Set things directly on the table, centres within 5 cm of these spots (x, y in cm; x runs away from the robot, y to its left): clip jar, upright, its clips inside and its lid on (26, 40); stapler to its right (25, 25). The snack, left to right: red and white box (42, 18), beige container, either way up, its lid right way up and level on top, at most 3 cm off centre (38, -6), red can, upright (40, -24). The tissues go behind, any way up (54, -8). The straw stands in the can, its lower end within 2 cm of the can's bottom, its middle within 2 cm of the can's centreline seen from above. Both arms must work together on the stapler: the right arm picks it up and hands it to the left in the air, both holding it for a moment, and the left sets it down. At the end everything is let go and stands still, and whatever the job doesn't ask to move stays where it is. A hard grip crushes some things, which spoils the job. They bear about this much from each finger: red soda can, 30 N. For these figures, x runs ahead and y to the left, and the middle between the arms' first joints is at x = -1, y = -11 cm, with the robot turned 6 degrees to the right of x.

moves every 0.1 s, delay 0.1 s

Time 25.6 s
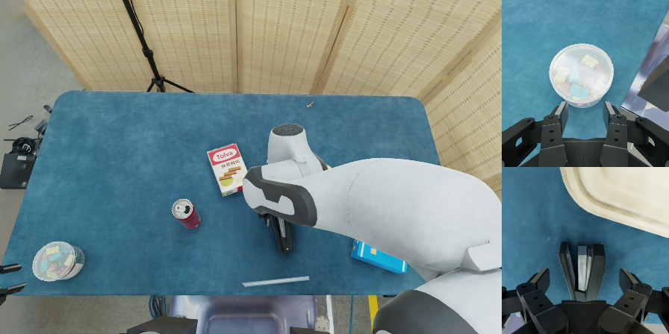C566 R528706295506591458599499514082e552563243 L356689259550582529550500414041e409554228

R500512504
R500511504
R500509504
R500508505
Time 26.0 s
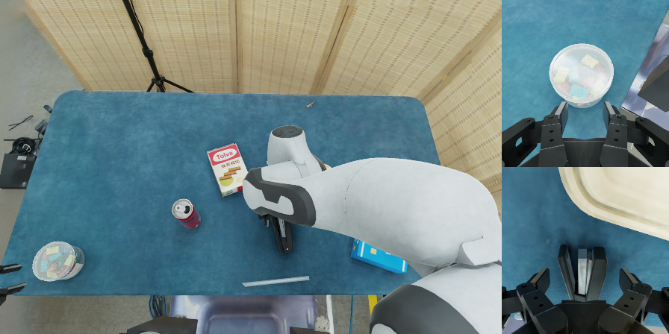C566 R528708295506591458599499514082e552564243 L356689259550582529550500414041e409554228

R500507505
R500507505
R500507504
R500505504
R500503504
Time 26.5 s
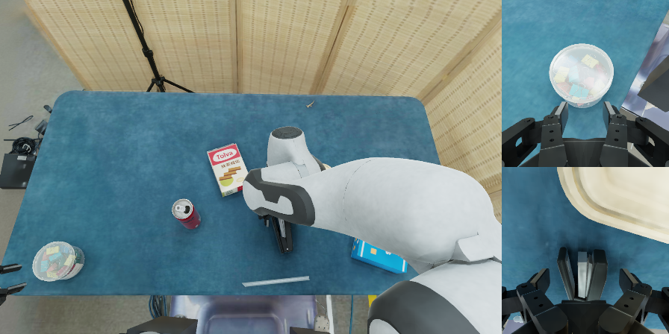C566 R528709296506591458599499514082e552564244 L356689259550582529550500414041e409554228

R500501503
R499499502
hold
hold
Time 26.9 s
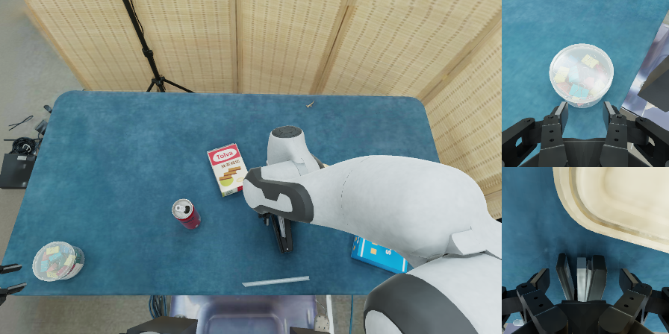C566 R528710297506591458599499513082e552565245 L356689259550582529550500414041e409554228

R500499498
R501499498
R501499498
R501499498
R501499498
R501499498
R501499498
R501499498
R501499498
R501499498
R501499498
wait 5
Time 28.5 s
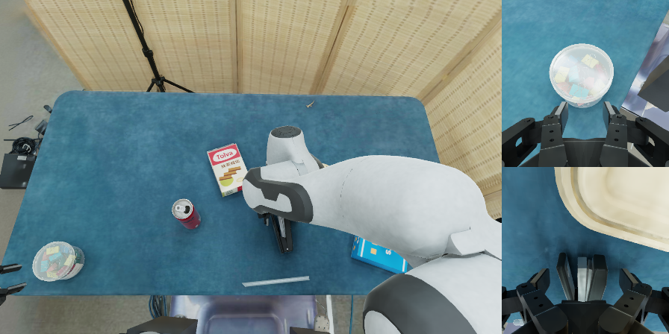C566 R528710297506591458599499514082e551565245 L356689259550582529550500414041e409554228

R500498500500500500460 L503492502500500501523
R500498500500500500460 L506484504500499501523
R500498500500500500460 L512476508499499501519
R500498500500500500460 L519470511498499502510
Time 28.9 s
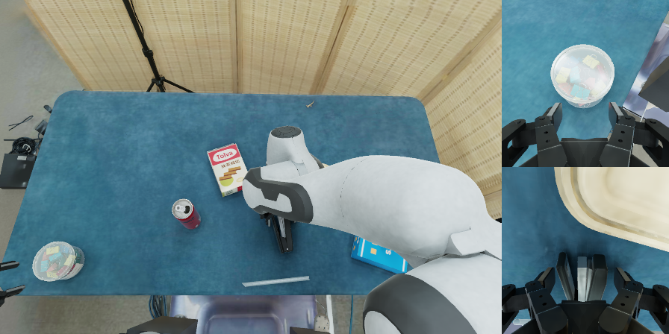C566 R528710296506591458599499514066e551565245 L356688260550582530551501414059e410554227

R500498500500500500460 L530470515498498502500
R500499500500500500460 L537473518498497503500
R500500499500500500460 L542477520498496504500
R500501499500500500464 L544480520497496504500
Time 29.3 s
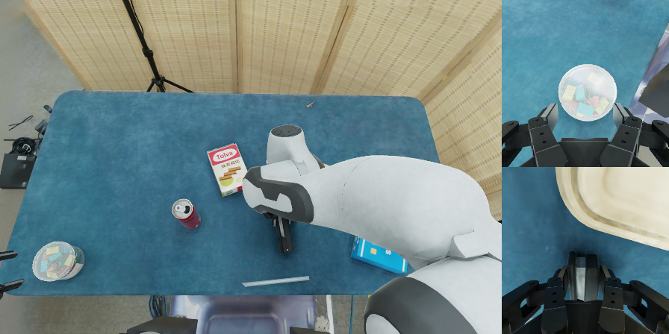C566 R528709297507591458599499514036e552565245 L361681265549582529551500414064e415550218

R500486499500500500464 L544483521497496505500
R499471499500500500464 L543485521497496505500
R499470500 L533490514498497505500
R490462503501503501490 L529492511498497505500
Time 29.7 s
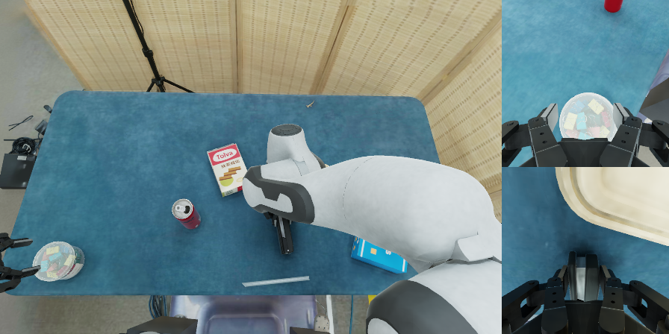C566 R529707296507590458599499514036e552564244 L372676272547583529553499415064e421548207

R481459505501506501490 L527494510498497505500
R473457505500509502490 L527494511498497505500
R465457508500511502490 L528493512498497505500
R460458511500513502490 L529493513497497505500
